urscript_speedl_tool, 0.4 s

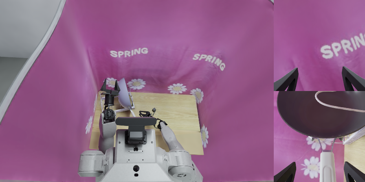R 62 1301 539, -86 -3 51, -1 100 4, 70. L -146 844 568, 4 -34 94, 91 41 11, 66. Camera 1481, 2 86 51, 100 -2 0

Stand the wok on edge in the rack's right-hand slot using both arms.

speedl(in_tool([-0.005, 0.002, 0.001, 0.00, 0.01, 0.00]), a=5) # right
rq_move(55) # right
speedl(in_tool([0.000, 0.000, 0.000, 0.00, 0.00, 0.00]), a=5) # left
rq_move(67) # left
